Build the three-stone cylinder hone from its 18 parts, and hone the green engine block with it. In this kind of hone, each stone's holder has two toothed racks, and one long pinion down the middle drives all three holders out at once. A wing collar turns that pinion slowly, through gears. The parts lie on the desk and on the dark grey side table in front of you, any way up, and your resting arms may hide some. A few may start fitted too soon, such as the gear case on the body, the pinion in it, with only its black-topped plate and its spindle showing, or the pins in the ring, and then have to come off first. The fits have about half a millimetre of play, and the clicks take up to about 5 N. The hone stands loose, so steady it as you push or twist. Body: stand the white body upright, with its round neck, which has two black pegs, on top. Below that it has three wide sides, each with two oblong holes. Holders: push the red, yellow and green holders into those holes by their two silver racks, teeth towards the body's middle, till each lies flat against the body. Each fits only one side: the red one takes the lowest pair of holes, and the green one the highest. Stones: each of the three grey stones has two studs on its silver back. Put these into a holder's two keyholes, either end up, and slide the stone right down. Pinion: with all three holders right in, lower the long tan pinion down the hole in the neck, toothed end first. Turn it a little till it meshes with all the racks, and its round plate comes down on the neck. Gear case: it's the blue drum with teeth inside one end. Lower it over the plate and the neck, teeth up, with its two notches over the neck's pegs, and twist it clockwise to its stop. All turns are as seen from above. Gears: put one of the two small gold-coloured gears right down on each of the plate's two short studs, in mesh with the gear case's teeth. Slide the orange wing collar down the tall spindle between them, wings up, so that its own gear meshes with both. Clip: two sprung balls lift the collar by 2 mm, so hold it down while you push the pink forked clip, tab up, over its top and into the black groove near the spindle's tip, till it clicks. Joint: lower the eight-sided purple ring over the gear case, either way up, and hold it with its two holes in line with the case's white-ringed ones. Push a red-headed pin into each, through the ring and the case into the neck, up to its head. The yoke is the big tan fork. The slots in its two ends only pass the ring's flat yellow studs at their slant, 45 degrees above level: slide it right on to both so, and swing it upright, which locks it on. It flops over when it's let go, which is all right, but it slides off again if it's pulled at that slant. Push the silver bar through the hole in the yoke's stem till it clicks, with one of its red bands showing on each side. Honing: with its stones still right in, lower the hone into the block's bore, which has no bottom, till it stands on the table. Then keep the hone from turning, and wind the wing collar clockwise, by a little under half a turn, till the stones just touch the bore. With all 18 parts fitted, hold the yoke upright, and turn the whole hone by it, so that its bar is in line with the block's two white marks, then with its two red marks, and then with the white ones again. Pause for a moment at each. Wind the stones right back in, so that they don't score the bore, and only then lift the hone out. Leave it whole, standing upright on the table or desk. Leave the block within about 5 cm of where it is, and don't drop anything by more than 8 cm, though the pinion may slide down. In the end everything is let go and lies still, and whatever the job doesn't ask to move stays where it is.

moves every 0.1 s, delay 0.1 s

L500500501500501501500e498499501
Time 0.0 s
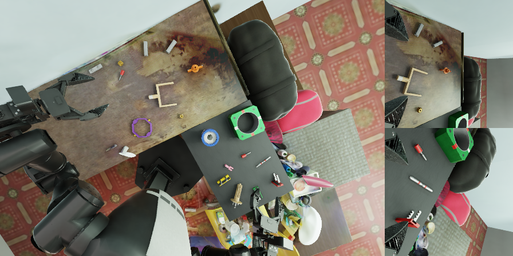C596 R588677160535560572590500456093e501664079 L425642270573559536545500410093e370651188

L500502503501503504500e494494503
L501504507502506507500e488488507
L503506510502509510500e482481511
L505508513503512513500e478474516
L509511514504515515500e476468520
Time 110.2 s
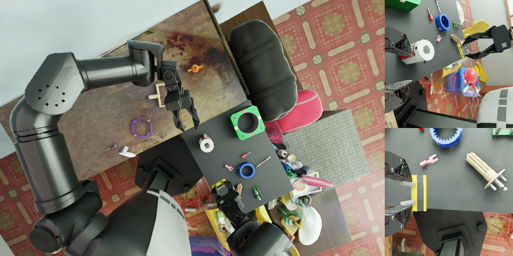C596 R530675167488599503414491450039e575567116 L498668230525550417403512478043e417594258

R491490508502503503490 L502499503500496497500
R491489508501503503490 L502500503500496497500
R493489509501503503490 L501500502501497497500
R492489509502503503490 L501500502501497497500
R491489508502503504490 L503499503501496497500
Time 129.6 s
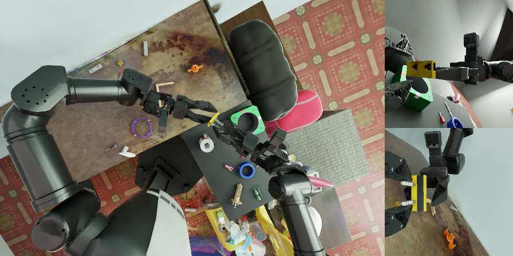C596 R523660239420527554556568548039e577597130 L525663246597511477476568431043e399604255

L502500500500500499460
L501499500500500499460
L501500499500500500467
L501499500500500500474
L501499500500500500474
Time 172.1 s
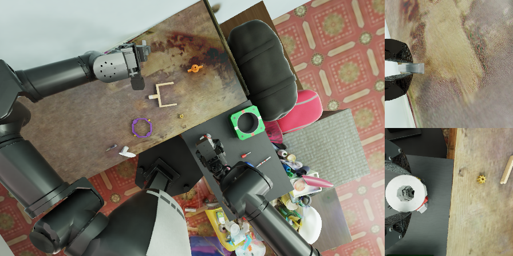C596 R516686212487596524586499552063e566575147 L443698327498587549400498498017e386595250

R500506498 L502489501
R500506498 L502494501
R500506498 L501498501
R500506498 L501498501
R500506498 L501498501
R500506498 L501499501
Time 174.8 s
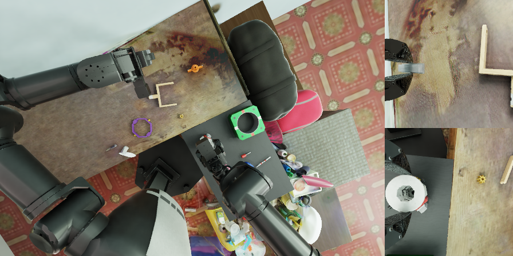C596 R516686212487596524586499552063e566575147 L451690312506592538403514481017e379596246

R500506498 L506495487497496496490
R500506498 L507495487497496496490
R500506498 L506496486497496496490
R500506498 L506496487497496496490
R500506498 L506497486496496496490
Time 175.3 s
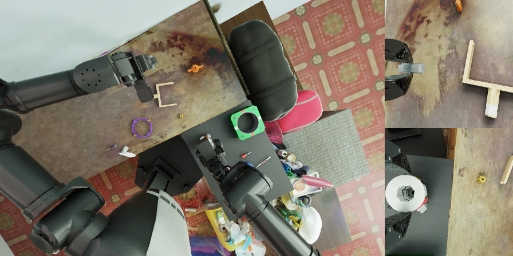C596 R516686212487596524586499552063e566575147 L454689306510594533406520473017e377596244

R500506498 L507496487497496496490
R500506498 L506496487497496495490
R500506498 L506497486496496496490
R500506498 L506497487497496496490
R500506498 L507497487497496496490
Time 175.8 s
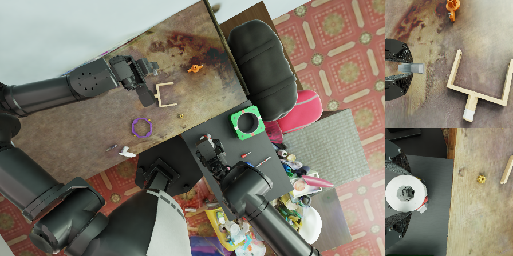C596 R516686212487596524586499552063e566575147 L457687299515595528410525464017e374597243

R500506498 L507498486496496495490
R500506498 L508498487497496495490
R500506498 L507498487497496496490
R500506498 L506498486497497496490
R500506498 L506498487497496496490
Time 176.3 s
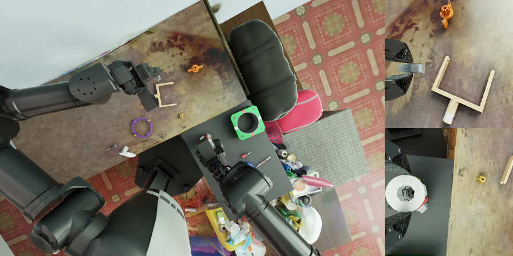C596 R516686212487596524586499552063e566575147 L461686292520595523415529456017e373598241

R500506498 L506499486496496496490
R500506498 L508499486497496495490
R500506498 L507500487497496495490
R500506498 L506501485496496496490
R500506498 L505501486496496496490
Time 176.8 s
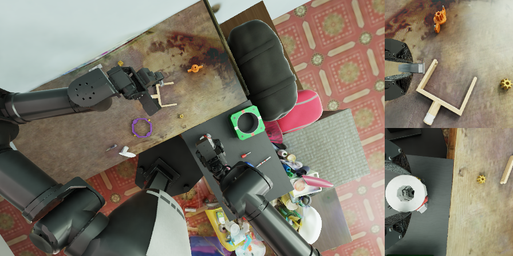C596 R516686212487596524586499552063e566575147 L464686286526594520421533448017e371599240

R500506498 L506500486497497496490
R500506498 L506500486497496496490
R500506498 L506501485496496496490
R500506498 L506501485496496496490
R500506497 L506501486497496496490
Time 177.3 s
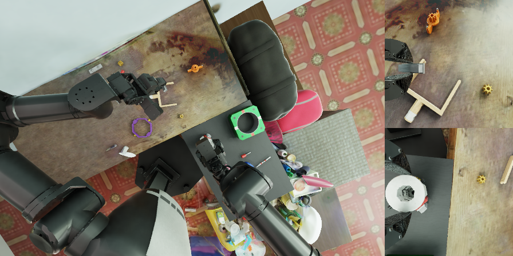C596 R516686212487596524586499552063e566575147 L467686279532593516428535441017e370599239

R500506498 L505501486497497496490
R500506498 L505502485496496496490
R500506497 L505502485496496496490
R500506497 L506501484496496496490
R500506498 L505501485496496496490
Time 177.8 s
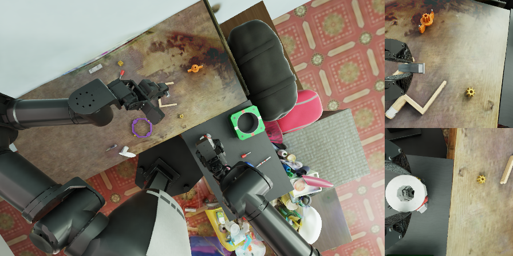C596 R516686212487596524586499552063e566575147 L471686273538591513435537433017e369600238

R500506498 L505501485496496496490
R500506497 L505501487497496497490
R500506498 L506500486497497497490
R500506498 L507500485496497496490
R500506497 L506500485496496496490
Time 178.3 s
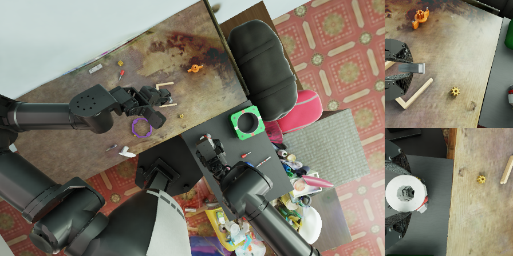C596 R516686212487596524586499552063e566575147 L474686266544589510443536427017e368601237

R500506497 L505501486497496496490
R500506498 L506500485497496496490
R500506498 L505501486496496496490
R500506497 L506500487497497496490
R500506497 L506500486497496496490
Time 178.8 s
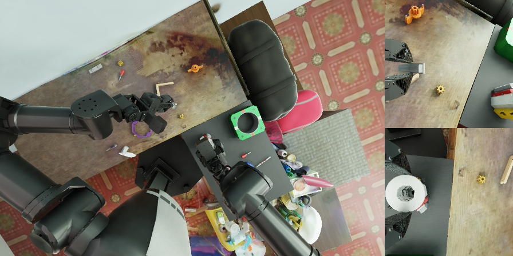C596 R516686212487596524586499552063e566575147 L477686260550586509451536421017e368601237

R500506498 L506500485496496496490
R500506498 L506500485496496496490
R500506497 L506501486496496496490
R500506497 L505501486497497496490
R500506498 L505500487497497496490
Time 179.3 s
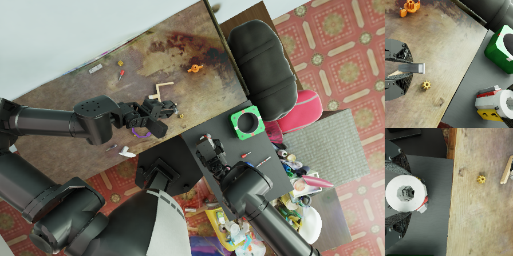C596 R516686212487596524586499552063e566575147 L480685253555583508460534415017e367601236

R500506498 L506501485496496496490
R500506497 L506501485496496496490
R500506497 L506500484496497496490
R500506498 L507500484496496496490
R500506498 L506501486497496496490
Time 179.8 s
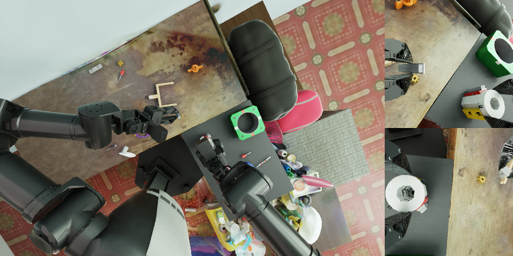C596 R516686212487596524586499552063e566575147 L484685247561579507469532410017e367602236

R500506497 L506501485497497496490
R500506497 L505502484496497496490
R500506498 L505503483496497497490
R500506498 L505503483496496497490
R500506497 L506503483496497496490
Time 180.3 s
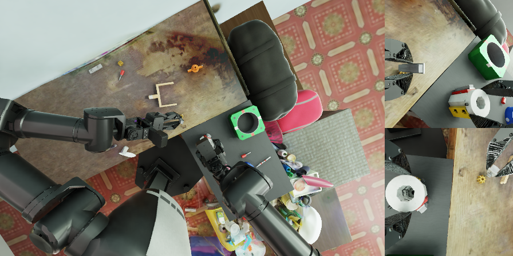C596 R516686212487596524586499552063e566575147 L487685240566575508479529407017e367602236

R500506497 L505503484496497496490
R500506498 L504504485496497497490
R500506498 L505504484496497497490
R500506497 L505504483496497496490
R500506497 L505505483495497496490
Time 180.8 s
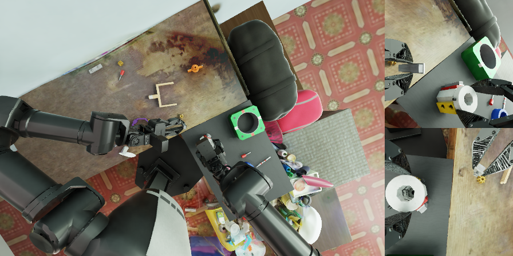C596 R516686212487596524586499552063e566575147 L490686234571570508487525404017e369602238

R500506498 L504506483495496497490
R500506498 L504506485496496497490
R500506497 L504506484496497497490
R500506497 L504506484496497497490
R500506498 L504506484496497497490
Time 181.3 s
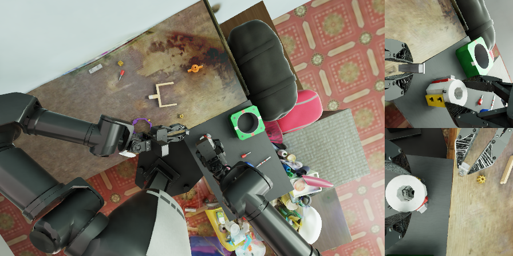C596 R516686212487596524586499552063e566575147 L494687227576564509496519402017e374601242

R500506498 L504507484496496497490
R500506497 L503507484496496497490
R500506497 L503507483496497497490
R500506498 L504507484496497497490
R500506498 L504507484496497497490
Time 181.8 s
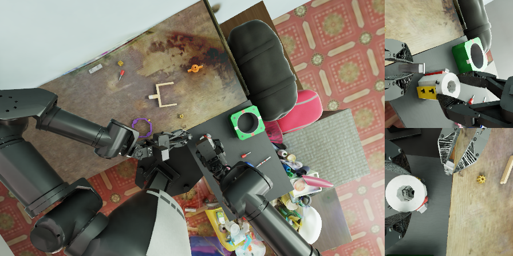C596 R516686212487596524586499552063e566575147 L497689221580559512505513401017e382602247

R500506497 L504506485496497497490
R500506497 L505505486496498497490
R500506498 L505504488497498497490
R500506498 L504503489498498498490
R500506497 L503503489498498498490
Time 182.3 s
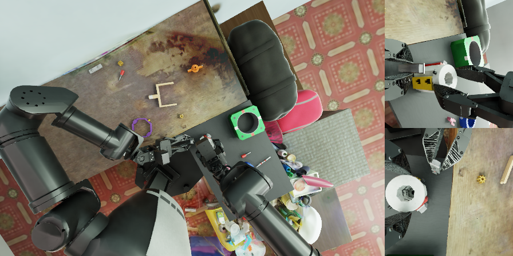C596 R516686212487596524586499552063e566575147 L500690215582555513511507401017e390606251

R500506497 L504502491498498498490
R500506498 L504503492498498498490
R500506498 L504502493498499498490
R500506497 L503503494498499499490
R500506497 L503502496
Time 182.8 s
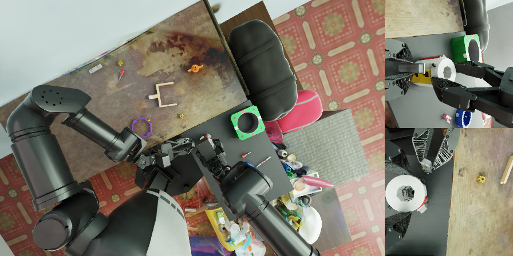C596 R516686212487596524586499552063e566575147 L501691212584553514515503401017e396610252

R500506497 L503501495499499499490
R500506498 L503501495499499498490
R500506498 L502502495
R500506497 L502502496499499499490
R500506497 L502500497
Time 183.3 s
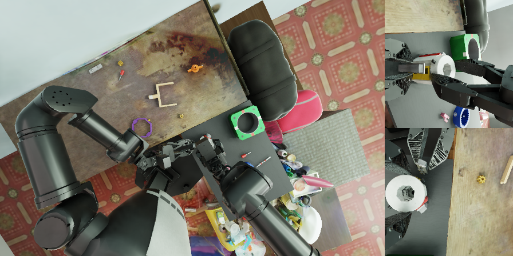C596 R516686212487596524586499552063e566575147 L503692210585551515517502401017e399613253

R500506497 L502501496499500499490
R500506497 L502500497
R500506498 L501501498499499500490
R501506498 L501500498
R500506497 L502500498
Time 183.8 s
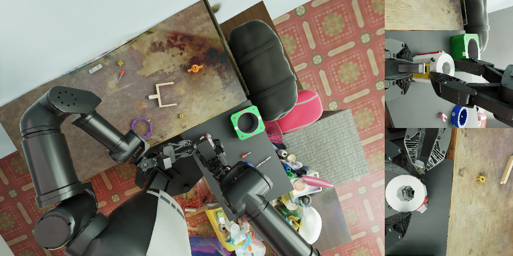C596 R516686212487596524586499552063e566575147 L504692209585550516518500402017e401615253

R500506497 L503500499
R500506497 L503501499
R500506497 L502501500
R500506497 L502500500
R500506497 L502500500
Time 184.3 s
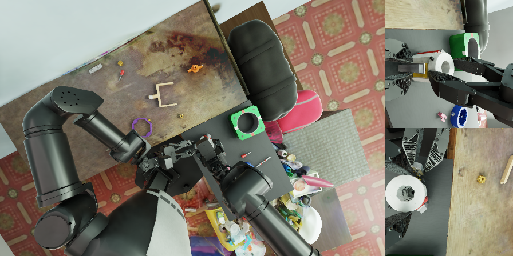C596 R516686212487596524586499552063e566575147 L505693209585550516518500402017e402615253

R500506497 L503500500
R501506497 L502500500
R500506497
R500506497
R500506497
R500506497
R500506497
R500506497
R500506497
R501506497
R500506497
R500506497
R500506497
R500506497
R500506497 L502500500499500499490
R500506497 L504500501
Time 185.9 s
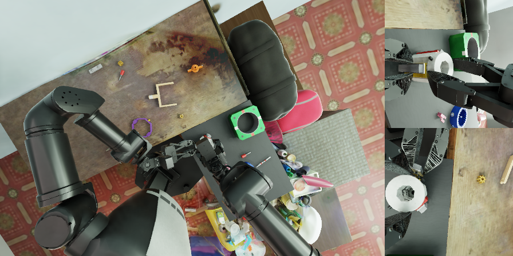C596 R516686212487596524586499552063e566575147 L506693209585550516518500402017e403615253

R500506497 L503501502
R500506497 L503501501
R500506497 L502502501
R500506497 L502502502
R500506497 L502501501
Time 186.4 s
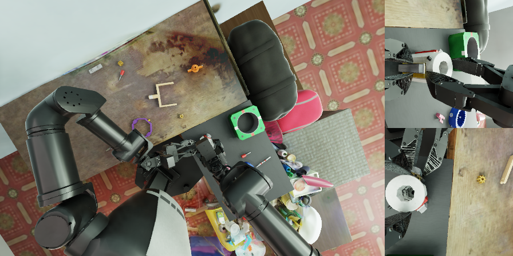C596 R516686212487596524586499552063e566575147 L507693209585550515518499402017e404616253

R500506497 L502501501
R500506497 L503500501
R500506497 L504500502
R500506497 L505499502
R500506498 L505499502
